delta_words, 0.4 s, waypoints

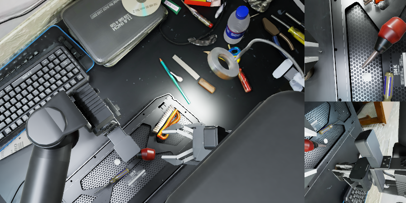R 38 744 58, -89 45 2, 3 1 100, 55. L -122 823 124, 0 100 0, -78 0 -63, 17. Camera 879, 0 98 22, 100 0 0

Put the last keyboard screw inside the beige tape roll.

R right 0 open 1 L right 1 down 43 near 1 tipaway 0 open 1
